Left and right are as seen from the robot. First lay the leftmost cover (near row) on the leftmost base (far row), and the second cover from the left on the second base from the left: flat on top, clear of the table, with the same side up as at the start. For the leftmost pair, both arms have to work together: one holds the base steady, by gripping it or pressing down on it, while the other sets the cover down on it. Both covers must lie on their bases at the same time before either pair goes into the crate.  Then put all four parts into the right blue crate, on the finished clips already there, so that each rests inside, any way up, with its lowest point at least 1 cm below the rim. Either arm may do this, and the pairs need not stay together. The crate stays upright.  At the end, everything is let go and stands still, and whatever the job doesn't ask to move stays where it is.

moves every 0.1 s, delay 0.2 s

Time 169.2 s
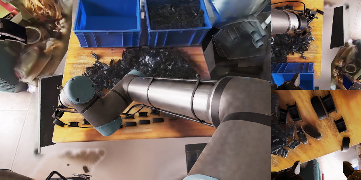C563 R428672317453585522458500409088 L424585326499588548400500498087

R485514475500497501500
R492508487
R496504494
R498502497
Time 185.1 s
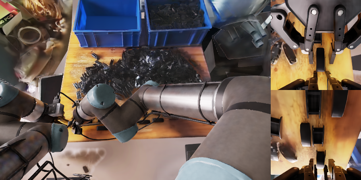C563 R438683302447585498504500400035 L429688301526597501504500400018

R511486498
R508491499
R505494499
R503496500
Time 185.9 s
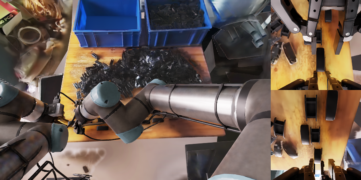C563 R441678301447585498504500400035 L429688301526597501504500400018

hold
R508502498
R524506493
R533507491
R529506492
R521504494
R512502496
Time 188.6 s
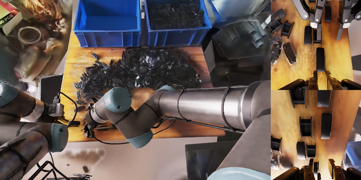C563 R449683299447585498504500400034 L429688301526597501504500400018

R501506500
R500506500
R500506500
R501506500
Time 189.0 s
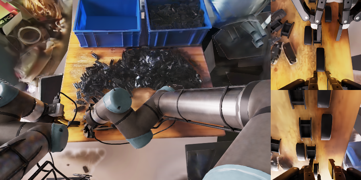C563 R449684299447585498504500400034 L429688301526597501504500400018

R501506500
R501506500
R501506500
R501505500
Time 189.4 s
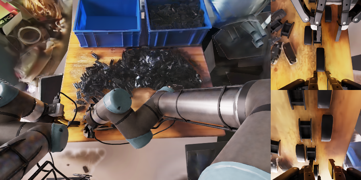C563 R449685299447585498504500400034 L429688301526597501504500400018

R501504499
R500503499
R501502499
R501502499
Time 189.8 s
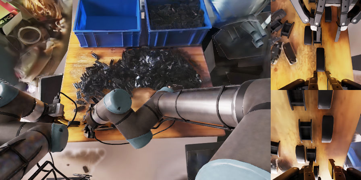C563 R449685299447585498504500400034 L429688301526597501504500400018

R501502499
R501502499
R501502499
R501502497
R501503495
R501503493
R501503491
R501503489
R501503488
R502502487
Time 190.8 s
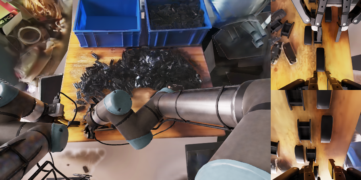C563 R449685298446584499503501400035 L429688301526597501504500400018

R502502487
R502502487
R502502488
R501503490
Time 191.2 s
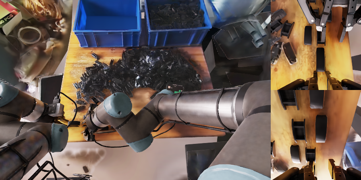C563 R449685296446584499503501400035 L429688301526597501504500400018

R501502493
R502497500
R503491506
R503490513
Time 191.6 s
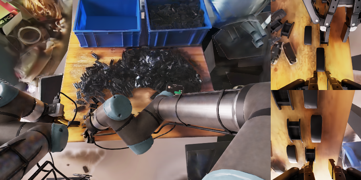C563 R449685294446584499503501400035 L429688301526597501504500400018

R503490518
R502490521
R502493521
R502494520
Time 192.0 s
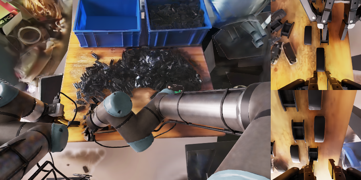C563 R450684296447585498504500400035 L429688301526597501504500400018

R502495518
R501495516
R501496515
R501496513
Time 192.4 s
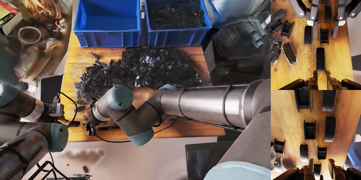C563 R451683301447585498504500400035 L429688301526597501504500400018

R501497512
R501497510500501500500
R501498510
R501498509
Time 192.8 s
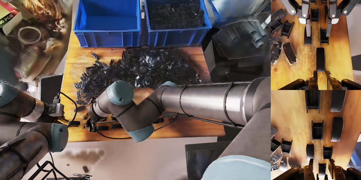C563 R451682304447585498504500400035 L429688301526597501504500400018

R500498508
R500499507
R500499506
R500499506
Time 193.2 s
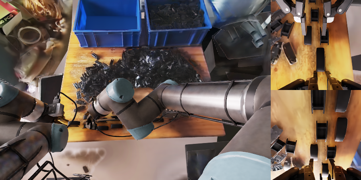C563 R451682306447585499503500400035 L429688301526597501504500400018

R501499506
R501499505
R501499505
R500499505
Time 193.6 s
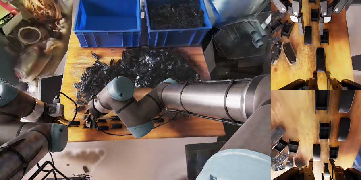C563 R451681308447585499503500400035 L429688301526597501504500400018

R500499505
R500499504
R500499504
R500499504
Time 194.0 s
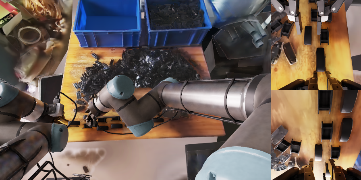C563 R452681309447585499503500400035 L429688301526597501504500400018

R500499504
R500499505
R500499504
R500499503
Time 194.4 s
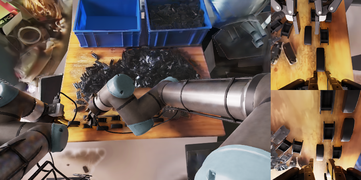C563 R452681310447585499503500400035 L429688301526597501504500400018

hold
hold
hold
hold
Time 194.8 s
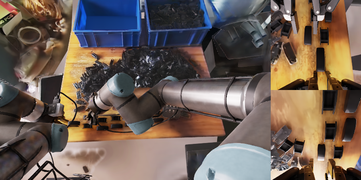C563 R452681311447585499503500400035 L429688301526597501504500400018

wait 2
R500504500 L500500500500500500516
R500508500 L500500500500500500516
R500512501 L500500500500500500516
R500511501 L500500500500500500516
R500511500 L503500500500500499515
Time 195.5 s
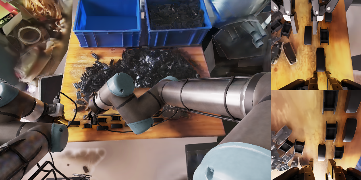C563 R452682311447585498503500400035 L429688301526597501504500400018

R500510500 L506500500500500498500
R500509500 L509500500
R500509500 L510500500500500497500
R501509499 L510500500500501497500
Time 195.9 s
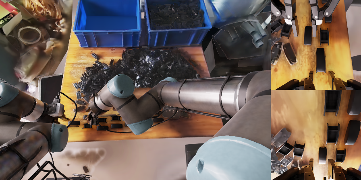C563 R452684311447585499503500400035 L430688301526596501504500400034

R501508499 L510500500500501497500
R501507499 L509500500
R501505499 L508500500500500497500
R500503500 L507500500
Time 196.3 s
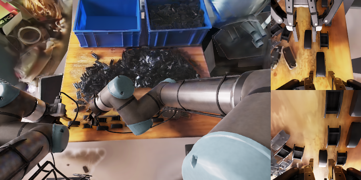C563 R452686311447585499503500400035 L432688301528596501503500400033

R500502500 L507500500
L506500500
L506500500500500498500
L505500500
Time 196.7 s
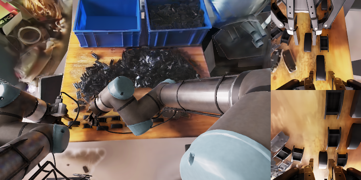C563 R452687311447585498503500400035 L434688302530595501503500400033

L505500500
L505500500
L505500500500500498500
L505500500
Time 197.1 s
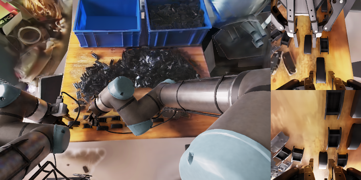C563 R452687311447585499503500400035 L435688302531595501503500400033

L505500500
L505500500
L505500500500500498500
L505500500
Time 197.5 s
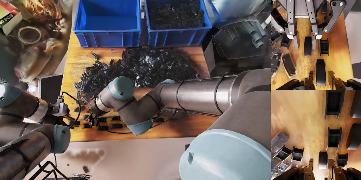C563 R452687311447585499503500400035 L436688302533595501503500400033

L504500500
L503500500
hold
hold
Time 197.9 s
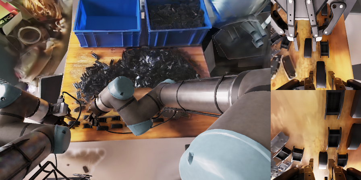C563 R452687311447585499503500400035 L437688302534594501503500400033

hold
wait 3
R500500500500500500466
R500500500500500500466
R500500500500500500466
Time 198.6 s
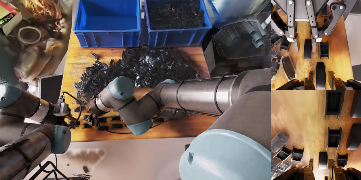C563 R452687311447585498503500400035 L437688302534594501503500400033

hold
R500500500500500500478
R500500500500500500482
R500492499500500500482
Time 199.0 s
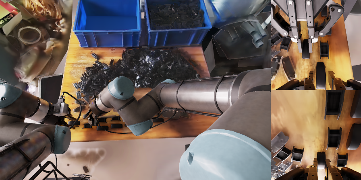C563 R452687311447585498503500400018 L437688302534594501503500400033

R500485499500500500482
R500485494
R500487491
R500491488
R500495485
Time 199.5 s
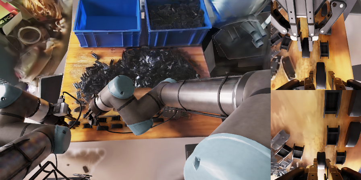C563 R452685311447585498503500400018 L437688302534594501503500400033

R500497485
R499498486
R499499488
R499499489
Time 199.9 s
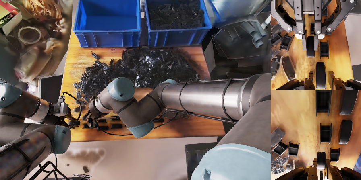C563 R452683308447585498503500400018 L437688302534594501503500400033

R499499490
R499499491
R499499491
R499499492
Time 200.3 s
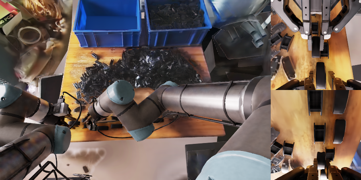C563 R452683305447585498503500400018 L437688302534594501503500400033

R500500493
R500501494
R500501495
R499502495
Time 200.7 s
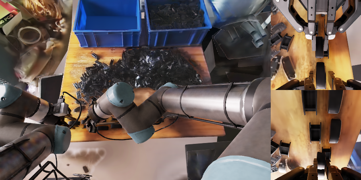C563 R452683303447585498503500400019 L437688302534594501503500400033

R499502496
R499502496
R499502496
R500503496
